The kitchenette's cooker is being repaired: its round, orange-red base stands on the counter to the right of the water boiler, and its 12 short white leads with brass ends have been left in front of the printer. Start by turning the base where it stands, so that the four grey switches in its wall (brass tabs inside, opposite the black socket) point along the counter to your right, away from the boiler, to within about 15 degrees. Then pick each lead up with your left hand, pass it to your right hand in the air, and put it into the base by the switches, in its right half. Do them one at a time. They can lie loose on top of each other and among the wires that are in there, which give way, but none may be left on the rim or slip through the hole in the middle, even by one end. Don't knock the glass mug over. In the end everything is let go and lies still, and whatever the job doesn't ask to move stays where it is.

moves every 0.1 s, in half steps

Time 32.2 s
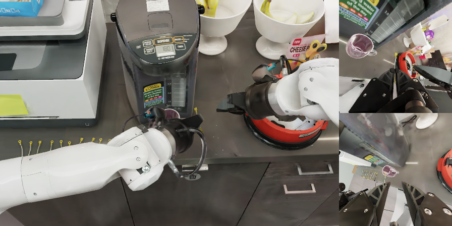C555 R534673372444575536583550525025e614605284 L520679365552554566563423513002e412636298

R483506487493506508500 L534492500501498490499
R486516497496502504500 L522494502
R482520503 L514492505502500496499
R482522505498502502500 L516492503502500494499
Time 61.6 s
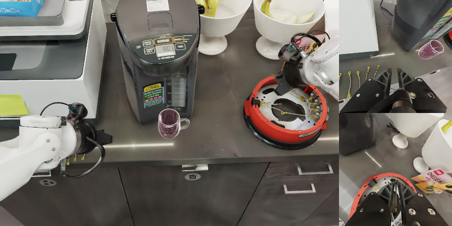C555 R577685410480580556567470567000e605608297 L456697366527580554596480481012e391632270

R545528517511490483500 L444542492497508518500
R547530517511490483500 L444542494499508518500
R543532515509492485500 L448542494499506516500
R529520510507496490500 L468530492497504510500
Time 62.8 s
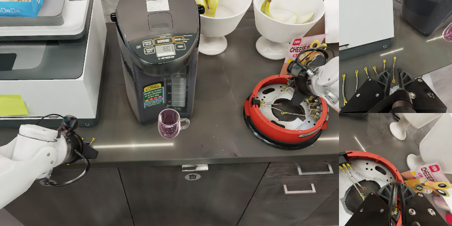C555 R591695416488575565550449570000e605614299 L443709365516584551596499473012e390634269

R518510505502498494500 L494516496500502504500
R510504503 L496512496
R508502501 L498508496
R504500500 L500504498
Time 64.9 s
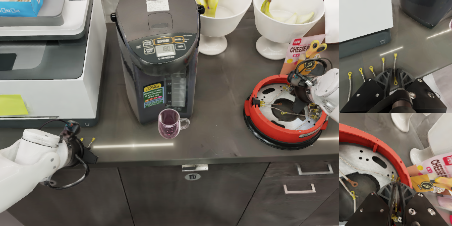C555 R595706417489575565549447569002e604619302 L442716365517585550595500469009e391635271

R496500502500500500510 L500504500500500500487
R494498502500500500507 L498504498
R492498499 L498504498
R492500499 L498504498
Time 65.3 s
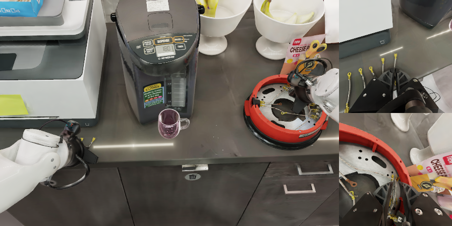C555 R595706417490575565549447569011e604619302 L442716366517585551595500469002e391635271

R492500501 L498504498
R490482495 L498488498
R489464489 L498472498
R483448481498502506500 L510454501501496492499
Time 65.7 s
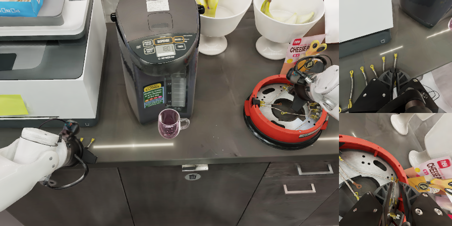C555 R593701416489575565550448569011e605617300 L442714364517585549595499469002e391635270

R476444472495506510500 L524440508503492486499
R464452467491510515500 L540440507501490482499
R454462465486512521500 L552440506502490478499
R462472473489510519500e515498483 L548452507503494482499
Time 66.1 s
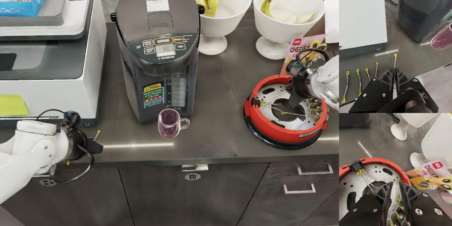C555 R587692409485579560560459568011e608612296 L450704365524583551596486476002e390633270

R458474471491510517500e517502481 L548456507503494484499
R447476462489510519500 L554456506501492482499
R441474460489508519500 L556454506501494484499
R448474464488512521506 L560454506501492482499
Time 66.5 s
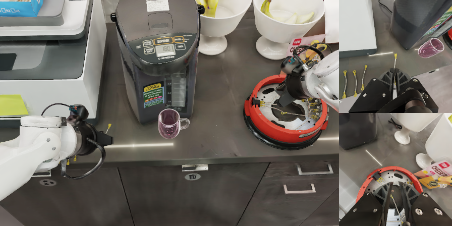C555 R577688402479581555570474566011e611611292 L459697365531580552595475483002e391633272

R450478464486514523506 L566450507502490476499
R460482473489510517500 L552458504501492482499
R462482473489510517500 L550462503501492482499
R456482467486512521500 L562458502502490478499
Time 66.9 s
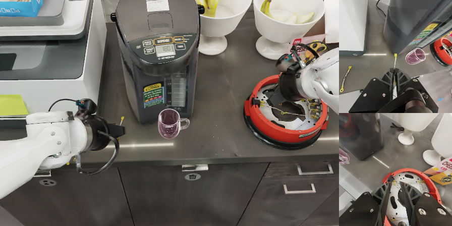C555 R568685396472583549579491561016e612611290 L470689366538575554591461490002e392632274

R462484471489510517500 L556464502501492482499
R462484471489510517500 L560470500501492482499
R456482467487514519500 L566470501502490478499
R462484473491510517500 L562476498499494482499
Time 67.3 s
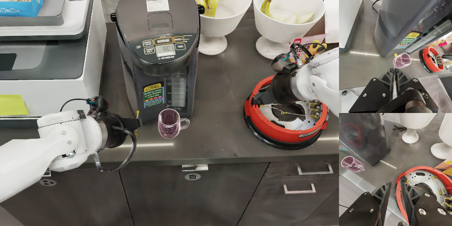C555 R560682390465583544584507553016e614612288 L482684366544569557586448497002e394633278

R462484473491508517506 L562480498499494484499
R460484469487512519506 L570480499501492482499
R460482471489512517500 L571482495501494482499
R462482471489512517500 L571486495499494482499
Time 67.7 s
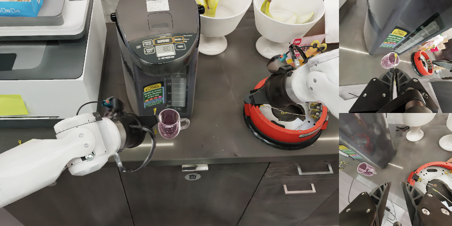C555 R552679384458581541587522545021e615612287 L494681367548564560579438502002e398635283

R458484467487512519500 L575488495499492482499
R460484469489510517500e503486490 L571490493499494484499
R456484467489510517500e503486490 L573492493499496484499
R449484460489512517505 L574490497501494482499
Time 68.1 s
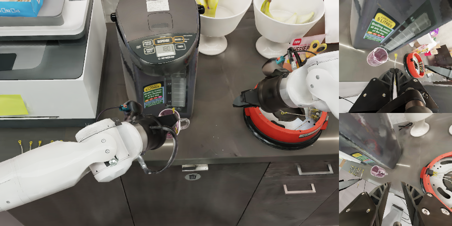C555 R543675378451578538586538534022e616610285 L507680366552558563571429507002e404638290

R447486460489510517505 L573490495501494484499
R454492469487510517505 L573490495499494484499
R461498477487510517500 L570490497499494484499
R467502482489510515500 L564492496499494484499
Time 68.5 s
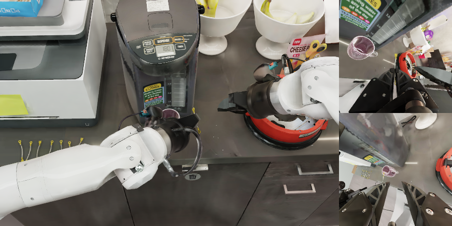C555 R535673373444575536583550525027e616610284 L519679366554553565563423511002e410641296

R477504486493506510500 L544492497501498490499
R480516495496502504500 L528492500502500494499
R482522503498502504500 L518492503502498494499
R480522503 L516494501
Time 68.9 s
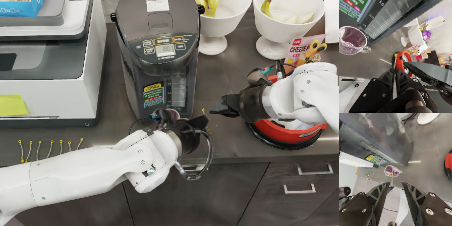C555 R530675372441573535581555520027e615610286 L526679365556550566558420512002e414643299

R486518503498502502500 L514492501500498496499
R488514503 L512492503
R490512503 L510494503
R490512503498500502500 L508494503
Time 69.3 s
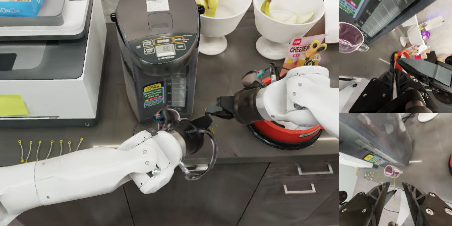C555 R527678372441573535580556519027e614611288 L528679365556550567557419512002e416644300

R490512503 L508494501500498496499
R490510505498502502500 L508494501
R494506504 L506494500
R498502502 L504492502
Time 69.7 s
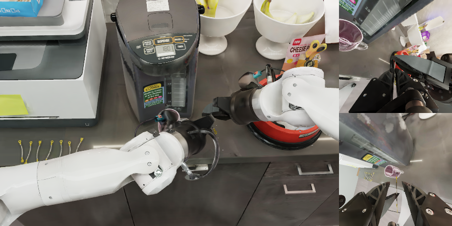C555 R526679373440573534580557518027e613611289 L529679365556549567556418513002e417644300

L502492502
L502492502
L500494502
hold
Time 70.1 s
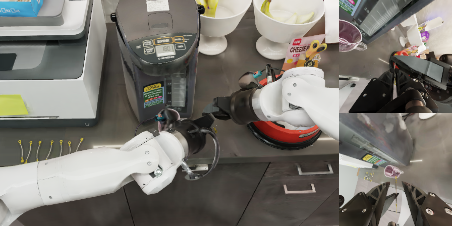C555 R526679373440573534580557518027e613611290 L529678365556549567556418513002e417644300

hold
hold
hold
R500500498500500500487
R500500496500500500487
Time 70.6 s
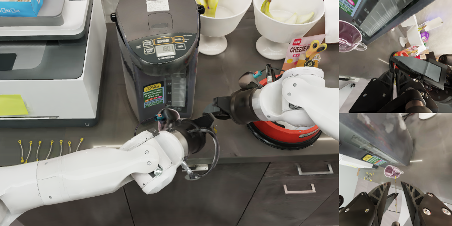C555 R526679373440573535580557518023e613611290 L529678365556549567556418513002e417644300

R500500496500500500478
R502500496500500500484
R502500498500500500495
hold
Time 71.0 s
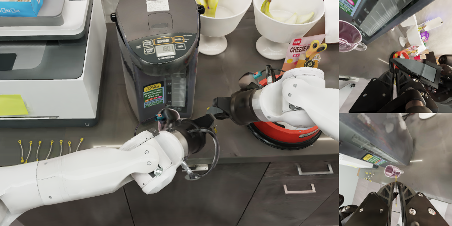C555 R526679373440572535580557518001e613611289 L529678365556549567556418513002e417644300

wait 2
L500500500500500500514
L500500500500500500512
R512502507502496494500 L491492487500500500508
R521502514505494490500 L482484477
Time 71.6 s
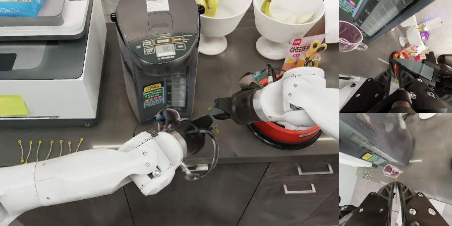C555 R527680373441573534581556520001e613611289 L528677365556549567556418513013e416644299

R536498531509492487500 L455486481499502510500
R546498537513488481500 L433494489499506518500
R530498526509494489500 L450496499501502512500
R526498524509494489500 L450502505501500510500
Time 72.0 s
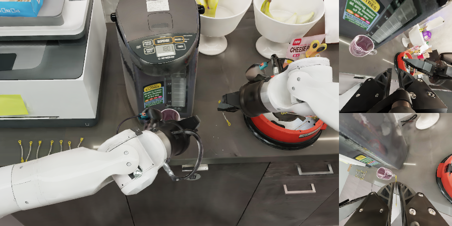C555 R534680379447577536585545529001e612610290 L518676362554553565563423511013e408640294

R536500529511490485500 L440508504499504512500
R542498533511490483500 L427510509499502514500
R542500533511490483500 L427510511499502514500
R544500535511488483500 L427512509499504518500
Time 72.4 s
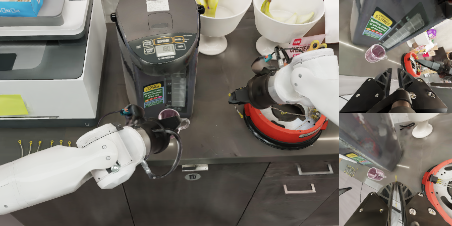C555 R542679385454580538586531540001e611609291 L505677363550559563570430509013e402637288

R542502533511490485500 L427512513499504518500
R542502533511490483499 L427514513499502516500
R542502533511488481500 L423516513499502518500
R542500533511490483499 L427516511499504518500
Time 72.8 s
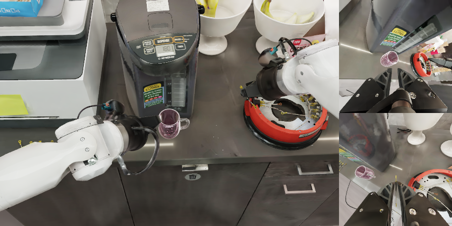C555 R551679391461582542585516550001e609609293 L492680364545565561579439507013e397634282

R544502533511490483499 L427518511499504518500
R546502535511490483499 L425522507499504520500
R542502533511490485499 L429522507499502520500
R546506533511490483499 L429526505499504520500
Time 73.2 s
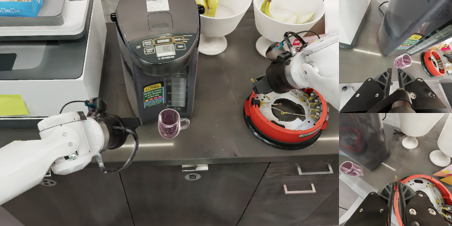C555 R560679398467582546582500557001e608608294 L478684366538571559587451504013e394633277

R550508534511488481499e485490511 L430530501498506522500
R548508533511490483499 L432530501498504522500
R548510531511490483499 L434532499498504522500
R548514529511490483499 L432536497498506524500
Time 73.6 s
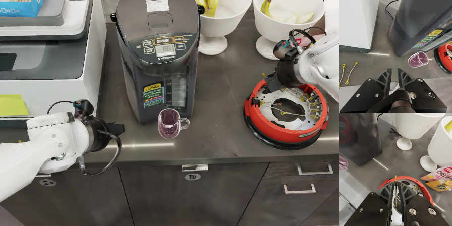C555 R568680404473582550577487563001e606607295 L467689366530576557593463500013e392632273

R544518525509490483500 L436536496496506522500
R542520525511490483500 L438534496497504520500
R542524525511488481499 L434536495499504520500
R543526519509490483499 L436536496499504520500
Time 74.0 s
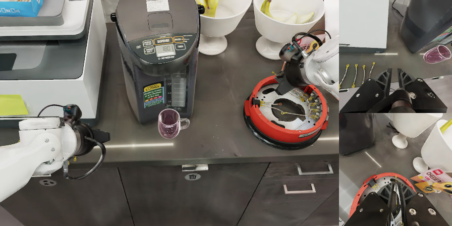C555 R578685410480580556568470567001e605608297 L452697365519581555598480496013e390632270

R541530519511490483499 L436540494497504518500
R541534519511490483499 L440540494497506518500
R539534513509490485500 L444538494497504516500
R529522510507494488500e506518502 L464526495497502510500
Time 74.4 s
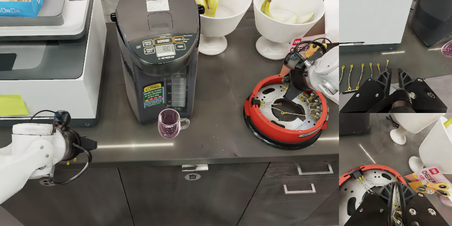C555 R585690413485578561558457569001e605610298 L441703364511583554599491493013e389633267

R525520510505496490499e506518502 L478524496497502508500
R521518512505496492499 L486526497499502508500
R521516510506496494499 L488526495500502506500
R517514509504496494500 L492522495498502504500
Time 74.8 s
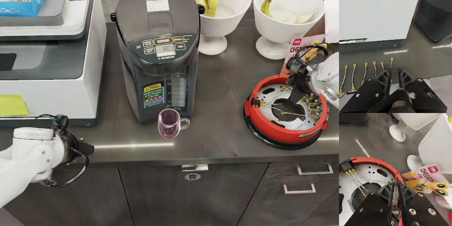C555 R589693415487576563554452569001e606613299 L438707364508584554600496491013e389634267

R518514505502496494500 L492518497498500504500
R514512505502496494500 L494516498498500504500
R512512505502498496500 L494516498500502504500
R514512505502498496500 L492516499500502506500
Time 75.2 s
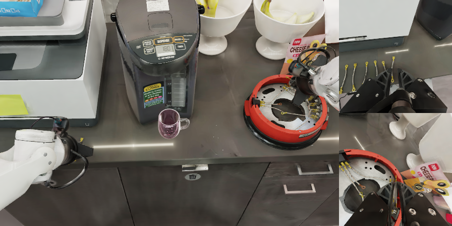C555 R592695416488576564551449570001e606614299 L437709364507584554600498491013e389634267

R512510505502498494500 L494516498
R508506505 L496510498
R502504502 L498506498
L500504500
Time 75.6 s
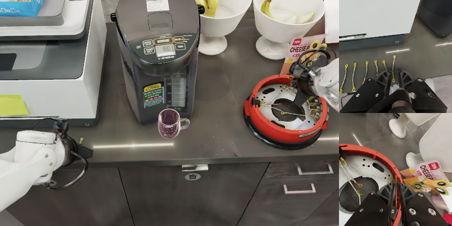C555 R593696416489575565549447569001e605615299 L437710364505584553600500490013e390634268

L500504500
L500504498
hold
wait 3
R502514502 L498512502500502500500
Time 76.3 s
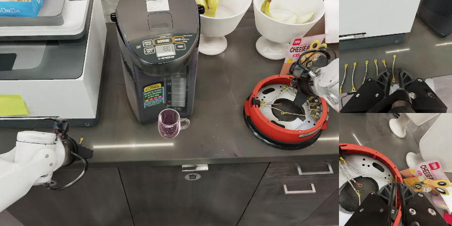C555 R594697416489575565549447569001e605615300 L437711364506585553600500490013e390634268

R502528504 L498522504500506500500
R502536502 L496524504
R502532504 L496520502498504502500
R502522504 L500514502
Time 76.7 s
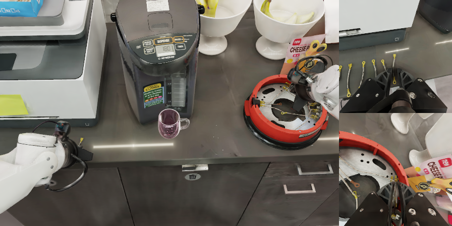C555 R594703417489575565549447570001e604618302 L436715364507585553599500487013e390635269

R500516504 L500510500
R500508504 L500508500
R498504502 L498506500
R498500502502502502514 L500504500500500500487
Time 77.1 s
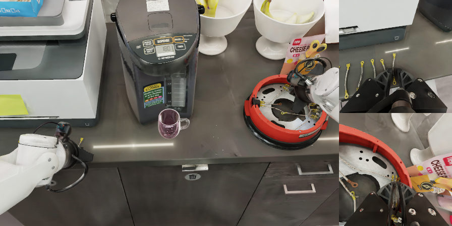C555 R595705417489575565549447569002e603619302 L436716364507585553599500486008e390636269

R498498502502502502510 L500504500500500500487
R496500500500500500507 L498504500
L498504498
L498504498
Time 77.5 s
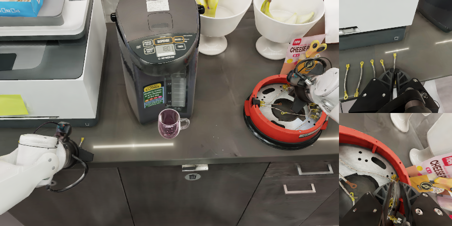C555 R595705418490575565549447569011e604619302 L436716365507585553599500486002e390636269

L498504498
R494482494 L498488498
R491464489 L498472498
R483448481498502506500 L512452501501496492498
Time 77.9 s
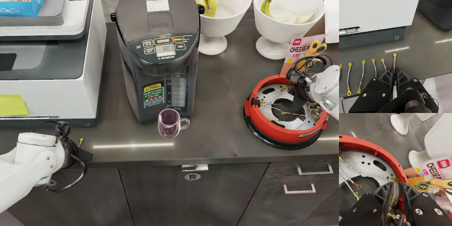C555 R593702417490575565549447569011e605617301 L436715364507585552599500486002e390635269

R476444472495506510500 L528438508503494484498
R468450470491510515500 L543440509503494482498
R458462469487512519500 L554444508503494480498
R464470473489510519500e515498483 L556452508505496482498
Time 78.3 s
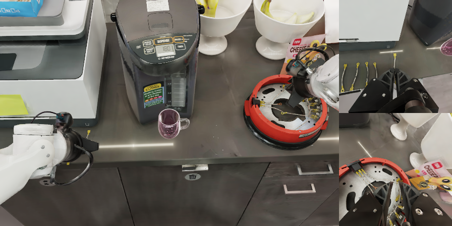C555 R587692410486579560560459569011e608612296 L445704364516583553599486492002e390633268

R458472469491510519500e519502479 L556456508505496484498
R450474462489512519500 L562458506503494482498
R443474462489510519500 L560458506503496482498
R450476466489510519506 L562456506503496482498
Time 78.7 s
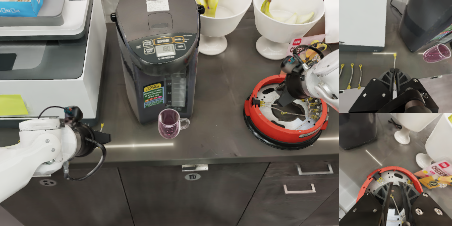C555 R577688402480581554570474566012e611612292 L456697365524580555596474496002e391633271

R456480469489512519506 L564456506502494478498
R460482473491512517500 L562458504503494480498
R460482471489512519500 L560460504503494480498
R458482469486512521500 L568460503504494478498
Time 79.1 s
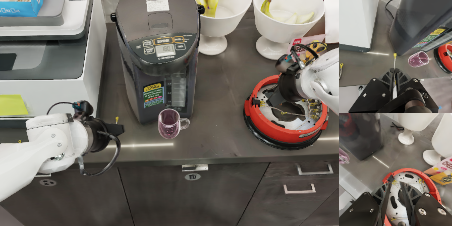C555 R569685396473583549579490561016e613612290 L468689366533575557591459501002e392633274

R462482473489510517500 L562464504503494480498
R462482473489510517500 L564470500501496480498
R458480469488512521500 L570472501501494480498
R464482473491512519500 L566474501501496482498
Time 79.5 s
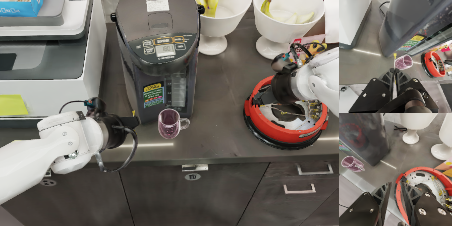C555 R560682390465583545584506554016e614612288 L481684367540570560585447505002e395633278

R464484471489512517506 L570480497501498482498
R458482469487512519506 L572480499501496482498
R462482471489510517500 L573484495501496484498
R464484471489510517500 L573486495503496484498
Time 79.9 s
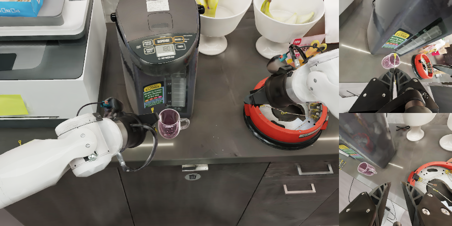C555 R553679384459582541586520546021e615612287 L492681367545565562578438508002e398635283

R460484469489512519500 L577490493501498484498
R462484471489512517500e501486490 L573492493501498486498
R456482469489512517500e501484490 L570490497501498484498
R450484464489512517500 L574492497501496484498
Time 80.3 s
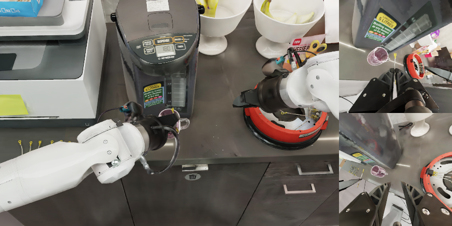C555 R543675377450578538586538534021e616611285 L507680366550558564570429510002e404638290

R448486462489510517500 L570492497501496484498
R456492469487510517506 L573492495501498484498
R461498477487512517506 L568490499501496484498
R469502484489510515500 L564492496501496486498
